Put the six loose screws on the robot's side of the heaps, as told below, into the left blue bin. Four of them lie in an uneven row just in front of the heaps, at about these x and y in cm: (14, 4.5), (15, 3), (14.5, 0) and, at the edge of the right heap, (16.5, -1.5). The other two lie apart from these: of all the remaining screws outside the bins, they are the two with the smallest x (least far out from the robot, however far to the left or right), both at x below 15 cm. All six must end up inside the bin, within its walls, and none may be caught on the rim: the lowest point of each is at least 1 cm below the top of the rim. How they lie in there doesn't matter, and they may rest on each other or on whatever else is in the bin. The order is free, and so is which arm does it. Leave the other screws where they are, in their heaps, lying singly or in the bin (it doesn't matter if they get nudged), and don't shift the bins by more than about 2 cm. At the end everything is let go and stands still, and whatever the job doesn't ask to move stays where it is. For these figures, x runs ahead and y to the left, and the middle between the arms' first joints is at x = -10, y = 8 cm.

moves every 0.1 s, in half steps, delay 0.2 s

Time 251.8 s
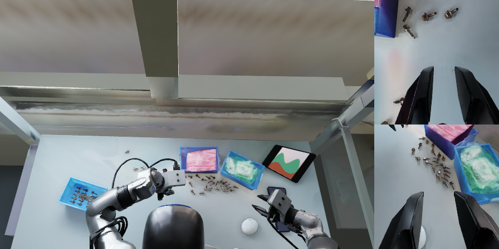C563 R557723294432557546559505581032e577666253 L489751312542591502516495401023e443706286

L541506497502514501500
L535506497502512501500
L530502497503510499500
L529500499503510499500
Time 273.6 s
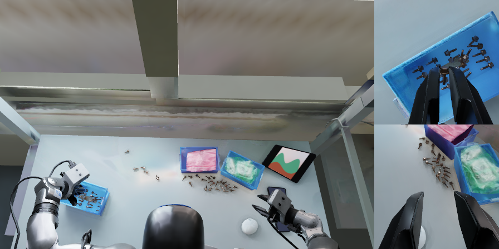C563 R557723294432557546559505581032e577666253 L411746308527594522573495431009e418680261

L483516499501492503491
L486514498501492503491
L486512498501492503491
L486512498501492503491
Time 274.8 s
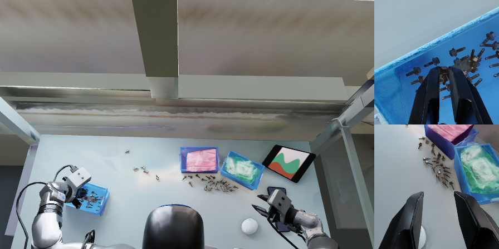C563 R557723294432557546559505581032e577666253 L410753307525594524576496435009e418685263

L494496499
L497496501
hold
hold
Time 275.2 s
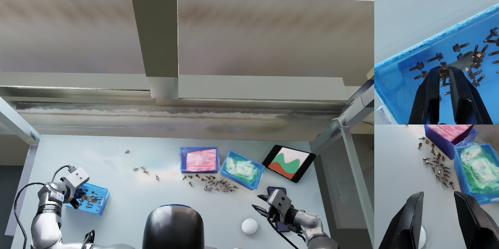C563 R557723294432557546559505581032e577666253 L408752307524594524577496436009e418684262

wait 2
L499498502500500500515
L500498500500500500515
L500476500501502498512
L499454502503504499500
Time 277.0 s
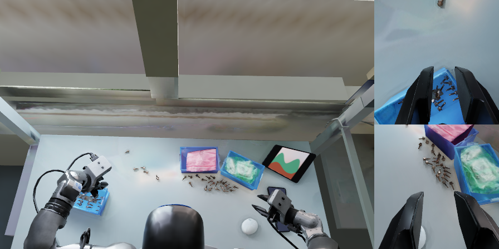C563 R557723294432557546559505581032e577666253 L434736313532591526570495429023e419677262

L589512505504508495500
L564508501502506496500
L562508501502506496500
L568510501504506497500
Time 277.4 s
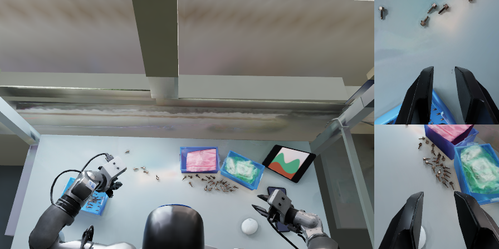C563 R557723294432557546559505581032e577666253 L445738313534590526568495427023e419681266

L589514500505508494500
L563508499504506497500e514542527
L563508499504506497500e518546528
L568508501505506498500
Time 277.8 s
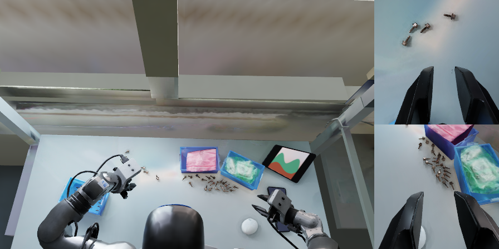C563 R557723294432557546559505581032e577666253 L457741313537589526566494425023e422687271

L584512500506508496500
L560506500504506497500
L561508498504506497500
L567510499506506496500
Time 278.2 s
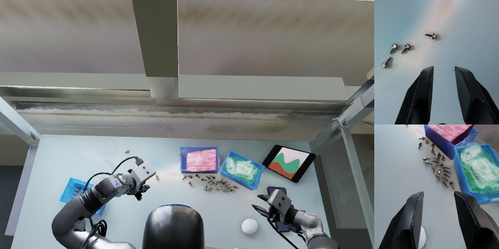C563 R557723294432557546559505581032e577666253 L468744313539588526563495423023e426695276

L588514496505510494500
L559510497504506497500
L560512495501508498500
L568514497504508497500
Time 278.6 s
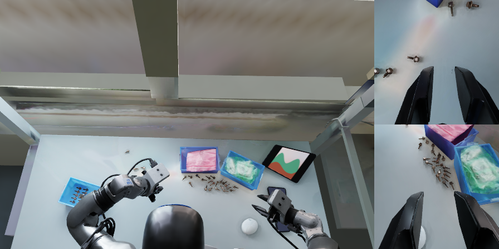C563 R557723294432557546559505581032e577666253 L479746313542587527561495421023e433702280

L589516494504510495500
L562512496503506499500
L562510496503506499500
L570510498505508498500e547508522
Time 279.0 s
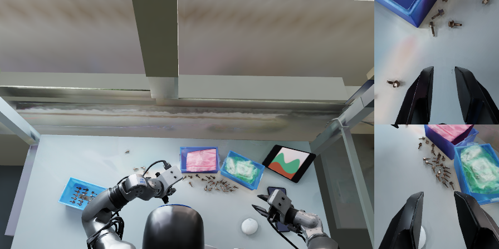C563 R557723294432557546559505581032e577666253 L491749312544586527559495419023e440706284

L587512495504510495500e556510522
L563510497506508496500
L555508495504508497500
L549502499505506498500
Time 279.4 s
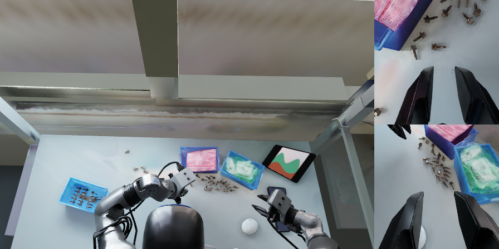C563 R557723294432557546559505581032e577666253 L501752312546585525556494418023e448709287

L554500499506508496500
L545500499506506496500
L538498500505506498500
L537496498504506497500
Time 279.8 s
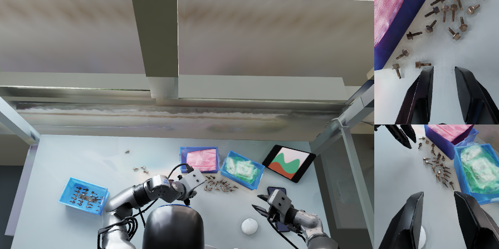C563 R557723294432557546559505581032e577666253 L507753312546585527556496417023e453710288

L534494498504506497500
L532494498504506495500
L532494498504508495500
L532494498506508496500
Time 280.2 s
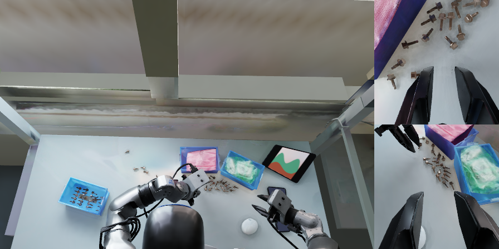C563 R557723294432557546559505581032e577666253 L510754312546585527556496417023e456710289

L529492496505506498500
L522490495504506497500
L518490495504506497500
L515490496504506497500
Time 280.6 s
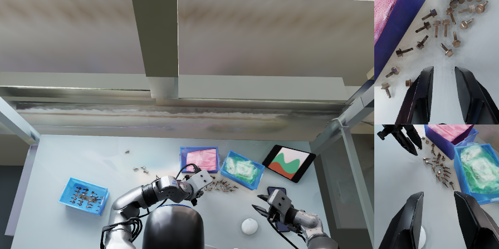C563 R557723294432557546559505581032e577666253 L513755312547584527555496417023e458710289

L515490496504506497500
L515490496504506497500
L513492495504506497500
L508494497
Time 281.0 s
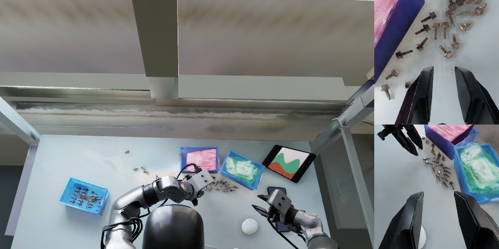C563 R557723294432557546559505581032e577666253 L513754313547584527554496416023e458710289

L504496500
hold
hold
hold
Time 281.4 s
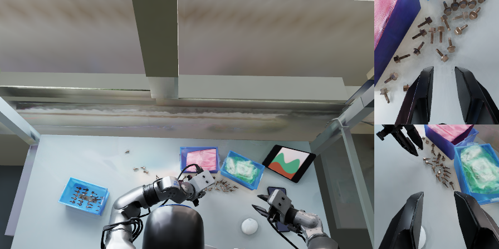C563 R557723294432557546559505581032e577666253 L514753312548583527553497415023e459710289

hold
L509508504
L518512509
L518516509
L508518506
L503518504
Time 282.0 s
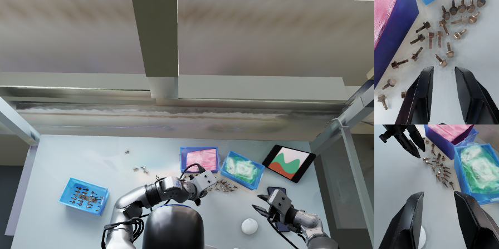C563 R557723294432557546559505581032e577666253 L517755313549583527552497415023e460710289

L501518503
L502520501
L500520500
L501520498
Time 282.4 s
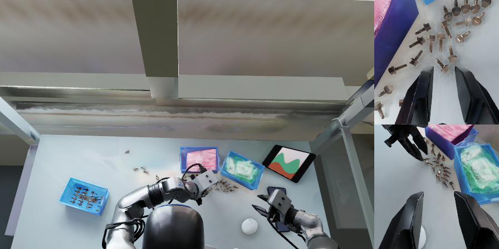C563 R557723294432557546559505581032e577666253 L517757314549583527552497415023e461710289

L499514497497498501477
L499508497497498501477
L499506497497498501489
L499506497497500501492
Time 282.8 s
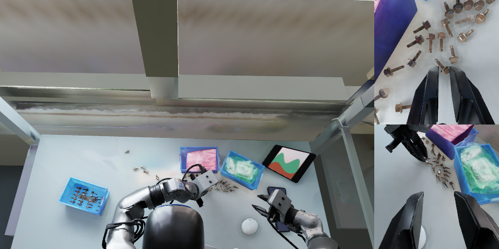C563 R557723294432557546559505581032e577666253 L518759314549583527553497415009e462710289

L497506496497500501492
L497506496499500502492
L496506498
L496504498
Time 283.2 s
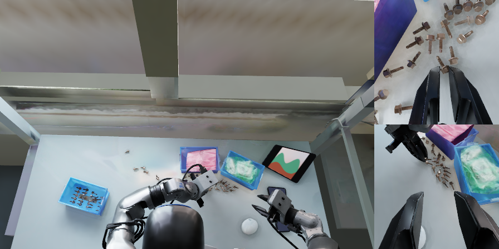C563 R557723294432557546559505581032e577666253 L518759314549583527553497415009e461710289

L497504496
L497504496
L497504496
L497504496
L497504496
L497504496
L488488497499496502492
L479470497499494502492
L446444497501488503492
L424418501505484498492
L419424499506486496492
L426438498506490496492
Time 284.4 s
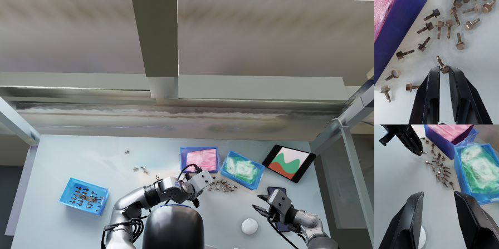C563 R557723294432557546559505581032e577666253 L508754313543585531559500419009e456711288

L431452500504490495492
L455464501504494495492
L453468500504494495492
L445472500504492495492
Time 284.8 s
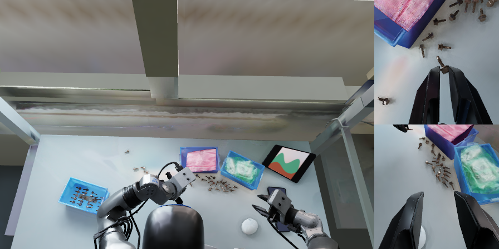C563 R557723294432557546559505581032e577666253 L495746313540584536564502423009e445710285

L423472503504488497492e429466473
L452474504504492495492e449468482
L452476504504492495492
L449480500501492494492
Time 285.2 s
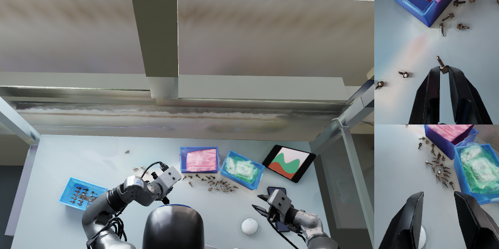C563 R557723294432557546559505581032e577666253 L482743313536584540569505427009e436706280

L422478505504486497492
L449478509506490496492
L450476512508490497492
L442476510506490496492
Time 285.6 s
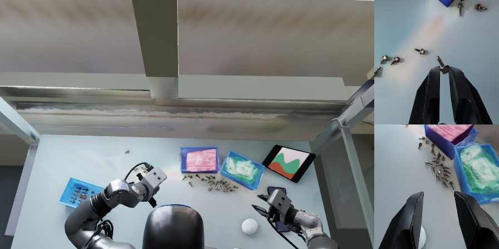C563 R557723294432557546559505581032e577666253 L472742311535585540572503431009e428701274

L417478511505486498492
L445476514506492496492
L448474517508492497492
L441476512505490498492
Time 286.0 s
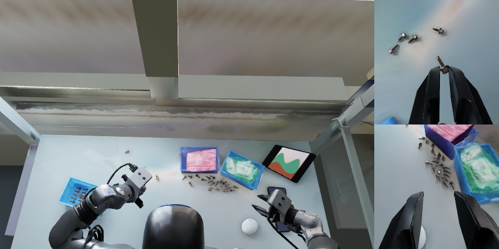C563 R557723294432557546559505581032e577666253 L460741310532586541577502436009e422696267

L418478510504486500492
L444476515508490497492
L443472517510492498492
L437472516507490499492
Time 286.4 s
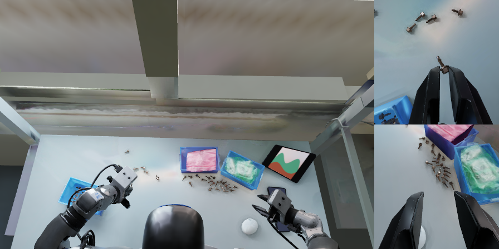C563 R557723294432557546559505581032e577666253 L449740309529587540581500441009e418688259

L416472513505488503492
L445468523512492499492
L443466522513492502492
L435468516510492502492
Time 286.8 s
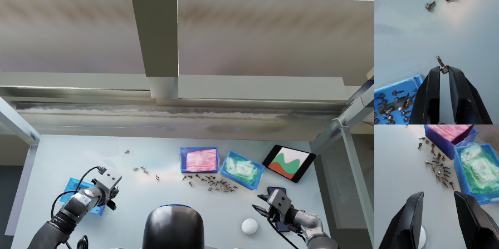C563 R557723294432557546559505581032e577666253 L438740306527588539584498447009e417683253

L414476503503488504492
L434476508505492504492
L437492506504492506492
L437510497500490504492
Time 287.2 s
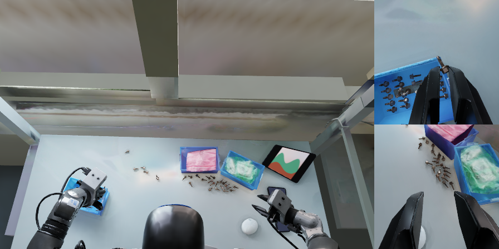C563 R557723294432557546559505581032e577666253 L427738305525588541587498451009e417683249

L427522490498488504492
L447514495498492504492
L466524497496494503492
L481530502496496503492
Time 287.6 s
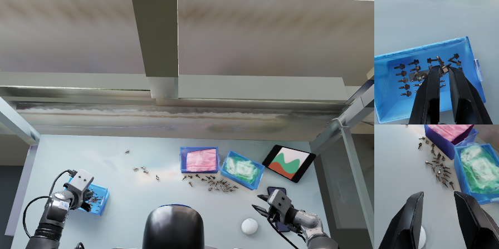C563 R557723294432557546559505581032e577666253 L417741303521589540590498457009e417684248

L486534502496496503492
L487532500496496505492
L487526498496496503492
L489520499496496503492
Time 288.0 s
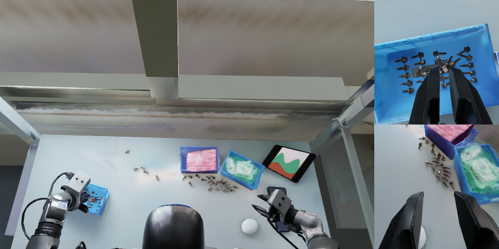C563 R557723294432557546559505581032e577666253 L416747303520590538591497458009e417685249

L489516499
L491514500499496502492
L490514502
L489512504498496504492
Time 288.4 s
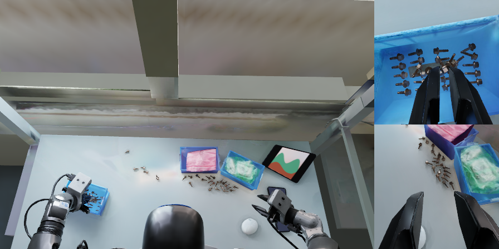C563 R557723294432557546559505581032e577666253 L415751302520591536592495461009e417687250

L489506504
L490502502
L490498502
L493494506
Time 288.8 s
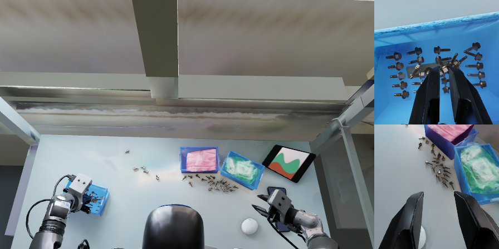C563 R557723294432557546559505581032e577666253 L415753301519592535592495462009e417689251

L493494506
L493494506
L493494506
L496494505
L498494504
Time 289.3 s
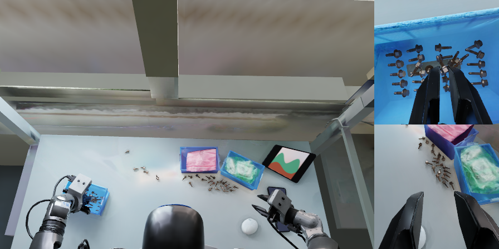C563 R557723294432557546559505581032e577666253 L415753302519592535592496462009e417689251

L499496502
hold
hold
hold
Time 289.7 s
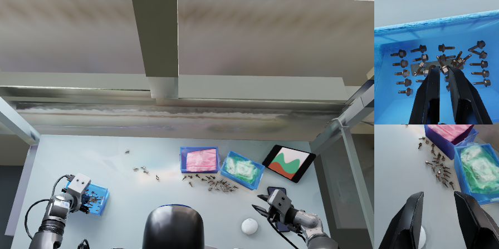C563 R557723294432557546559505581032e577666253 L414752302518592535593497462009e417688251

L500498500500502500516
L500498500500502500516
L500478500500500500512
L500458500
L504422502509500495500
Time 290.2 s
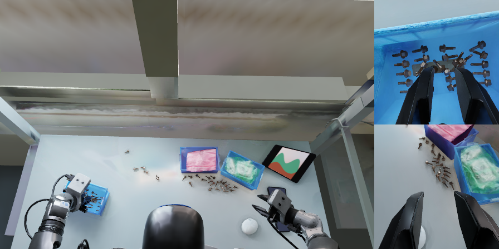C563 R557723294432557546559505581032e577666253 L413752302517592535593498462023e417686250

L506396507519500489500
L504384511534502485536
L497380516543502485536
L487410498536500490523
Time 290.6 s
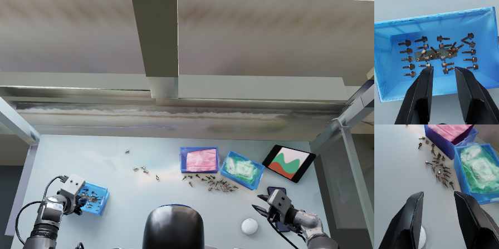C563 R557723294432557546559505581032e577666253 L414739300522589540593494463036e417683245

L488430492528500493505
L493462492517500497500
L497482496509502500500
L498496499
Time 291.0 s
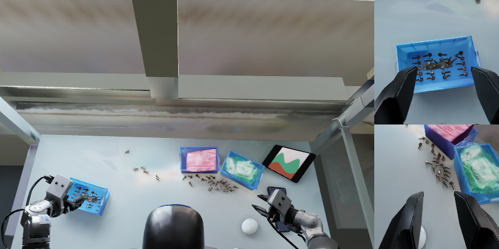C563 R557723294432557546559505581032e577666253 L412727299526579555593495462059e418685237

hold
L497502496
L497502496
hold
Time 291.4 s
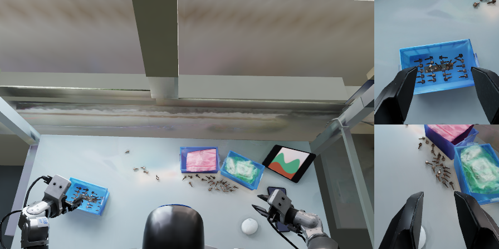C563 R557723294432557546559505581032e577666253 L412726300527579556592497461059e418685236

hold
hold
hold
hold
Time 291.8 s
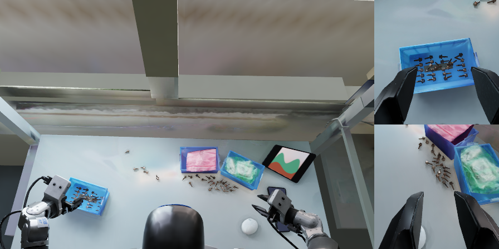C563 R557723294432557546559505581032e577666253 L412726300527579556592496461059e418685236

hold
hold
hold
hold
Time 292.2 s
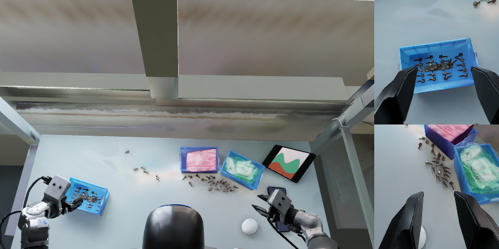C563 R557723294432557546559505581032e577666253 L412726300526579556592496461059e418685236

hold
hold
hold
hold
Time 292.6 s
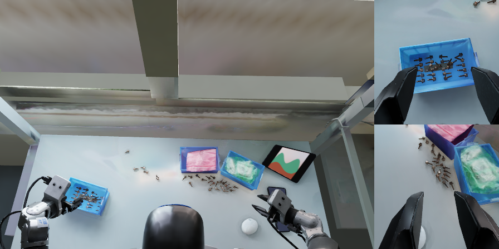C563 R557723294432557546559505581032e577666253 L412726300526579556592496461059e418685236

done
